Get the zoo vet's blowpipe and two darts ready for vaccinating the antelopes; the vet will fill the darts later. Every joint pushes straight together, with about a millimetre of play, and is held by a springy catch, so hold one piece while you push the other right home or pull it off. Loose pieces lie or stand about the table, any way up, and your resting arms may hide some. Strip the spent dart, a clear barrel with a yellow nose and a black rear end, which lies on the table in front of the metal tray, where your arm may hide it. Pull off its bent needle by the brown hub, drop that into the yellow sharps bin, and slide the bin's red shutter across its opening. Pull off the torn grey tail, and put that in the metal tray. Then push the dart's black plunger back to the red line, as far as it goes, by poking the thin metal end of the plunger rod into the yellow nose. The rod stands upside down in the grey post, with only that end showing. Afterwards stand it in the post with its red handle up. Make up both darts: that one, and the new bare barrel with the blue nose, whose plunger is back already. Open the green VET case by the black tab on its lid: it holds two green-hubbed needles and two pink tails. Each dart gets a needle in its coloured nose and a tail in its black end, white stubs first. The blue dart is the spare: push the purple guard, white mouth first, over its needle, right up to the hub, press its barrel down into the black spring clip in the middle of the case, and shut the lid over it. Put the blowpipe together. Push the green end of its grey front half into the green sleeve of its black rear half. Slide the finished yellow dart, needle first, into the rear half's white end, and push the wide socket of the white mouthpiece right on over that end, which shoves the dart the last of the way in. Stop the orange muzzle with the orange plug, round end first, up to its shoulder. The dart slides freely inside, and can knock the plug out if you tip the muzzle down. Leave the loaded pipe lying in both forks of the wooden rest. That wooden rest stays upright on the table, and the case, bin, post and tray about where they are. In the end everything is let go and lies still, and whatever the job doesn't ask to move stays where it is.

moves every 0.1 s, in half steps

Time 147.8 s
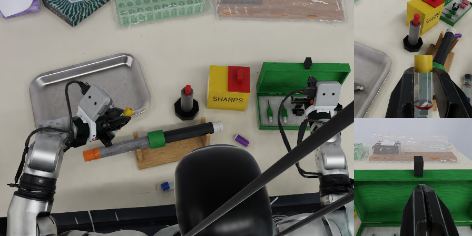C562 R579698381504508600600500496000e577695289 L471688351572547551562490422018e433674284

hold
hold
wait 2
R496502496490500499514
R493506491482500500508
R487514483468500501508
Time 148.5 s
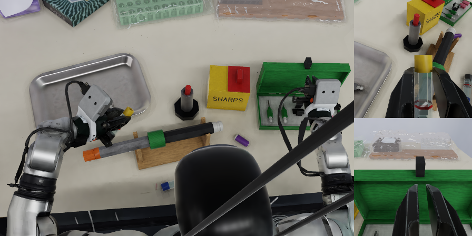C562 R579698381504514599600500496008e578694290 L471688351572547551562490422018e433674284

R482522476460500503500
R479526470452500502508
R477528468452498502506
R477530466452498502509
R479538464450500502506
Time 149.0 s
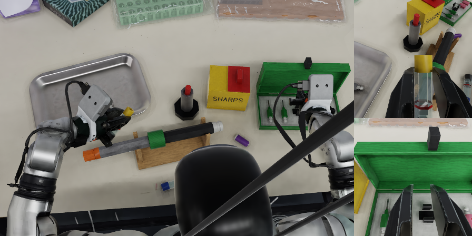C562 R574702375503545589600499497019e581690293 L471688351572547551562490422018e433674284

R479546466450500502509
R483552468450500502506
R488560475452500502500
R488560479455500504500
R489554483462500503500
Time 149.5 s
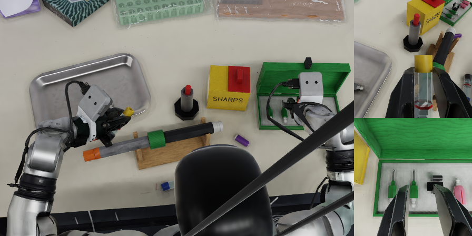C562 R571710370502571571600500497026e579687301 L471688351572547551562490422018e433674284

R491546489470500501500
R495540494476498502500
R494536495480498500500e501484512
R498530496482500500500
R498524498486502501500
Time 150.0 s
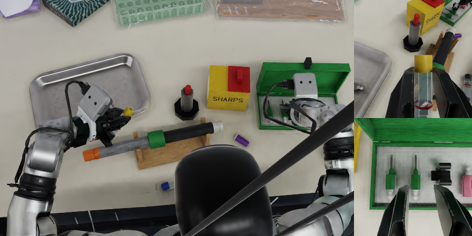C562 R570716370502580560600499498026e578684304 L471688351572547551562490422018e433674284

R494524499486500503500
R496524500486500501500
R498518500490500499500
R502514498494500497500
R498508498
